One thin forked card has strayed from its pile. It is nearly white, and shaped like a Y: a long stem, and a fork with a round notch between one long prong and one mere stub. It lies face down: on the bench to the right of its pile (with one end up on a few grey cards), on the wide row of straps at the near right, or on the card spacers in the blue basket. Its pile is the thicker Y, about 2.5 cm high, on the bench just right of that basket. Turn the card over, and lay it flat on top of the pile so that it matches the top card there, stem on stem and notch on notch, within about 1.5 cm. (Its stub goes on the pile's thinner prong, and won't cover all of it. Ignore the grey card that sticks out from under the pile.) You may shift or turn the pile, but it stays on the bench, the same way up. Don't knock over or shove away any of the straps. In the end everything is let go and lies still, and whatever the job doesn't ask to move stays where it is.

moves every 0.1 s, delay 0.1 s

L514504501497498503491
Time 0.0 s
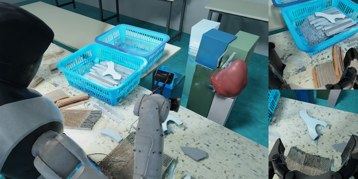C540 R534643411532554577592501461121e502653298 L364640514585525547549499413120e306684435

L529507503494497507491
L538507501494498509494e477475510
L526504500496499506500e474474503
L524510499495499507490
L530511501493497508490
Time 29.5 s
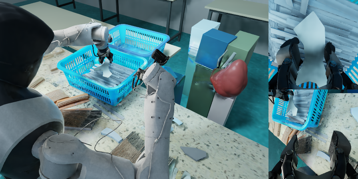C540 R509634441480555581578559480066e512651332 L454671535508594534597500477046e387605465

R478491528502494518500 L501467498501502495500
R477491528503494518500 L502468497499503492500
R478490528503494518500 L504474496499504489500
R478491528503494518500e495503525 L505480496499505488500
R478491528503494518500e494503525 L505484494498506488500
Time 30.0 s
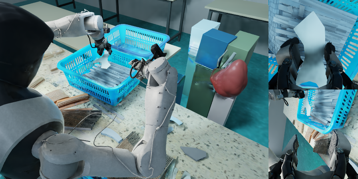C540 R498629455456540580556582490066e511654346 L455656534522591534595488473046e379596466

R479492528502494518500 L505484495499505488500
R478491528502494518500 L505485495499505488500
R479492526503494517500 L505485495498506488500
R481492524503494516500 L505485496498506488500
R482493524502495516500 L505484496499505487500
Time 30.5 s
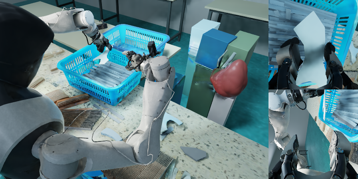C540 R487624469437519576528596499066e506657360 L457648533544585529588467464046e365593469

R483493522502496515500 L505484495499505487500
R483493521502495514500 L504484495498505488500
R485494520502495513500 L505484496498505488500
R485494519502496512500 L505484496499505488500
R486493517502497511500 L504485496499505488500
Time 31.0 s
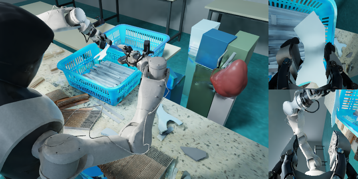C540 R479620479429499570503600504066e499660372 L459640532564573523575448458046e354593472

R486495516501497510500 L504485495499505488500
R487496515501497508500 L505485496499505488500
R487496515501498507500 L505486496498505488500
R488495513501499505500 L504486496498505488500
R488495512501499503500 L504486497499505488500
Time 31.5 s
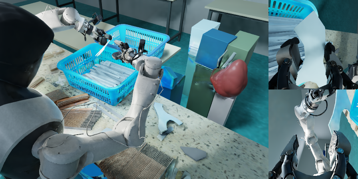C540 R472618487427487567488599506066e493660379 L461631531580557516557433453046e347597474

R489495511501499502500 L504487497499505488500
R488496511500499502500 L504487496498505488500
R488497510 L504486496498505488500
R488497510 L504486497499505488500
R489498509 L503485499499504488500
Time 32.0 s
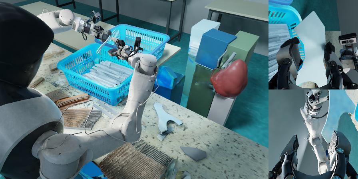C540 R467616492426484566485599506066e489659384 L463624529592538507536422450046e343601476

R490498508 L503486499498504488500
R491499508 L504485498499505488500
R491498508 L503486498499505488500
R494499505 L502492499499503493500
R495499504 L501494500499502494500
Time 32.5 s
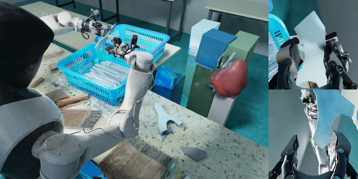C540 R462615496426484566485599506066e487657387 L465616528598518498515415449046e343606478

R495500505 L502490499499503492500
R494500505 L502492499499503493500
R496500503 L502496499499501496500
R497500502 L502496498499501497500
R497499503 L502495498499502496500
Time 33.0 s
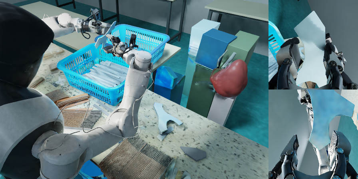C540 R461615497426484566485599506066e486656388 L466612528599509495505414449046e344608479

R496499503 L502495499500502495500
R497500503 L502495499500502495500
R497500503 L502495499499502495500
R497500502 L502496499499502497500
R498500502 L501499499
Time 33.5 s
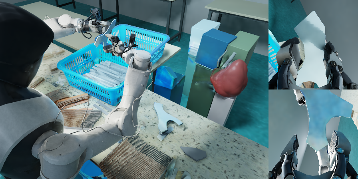C540 R460615498426484566485599506066e486656388 L466610527600501492496414450046e345610480

R498500501
R498500501
hold
hold
hold
hold
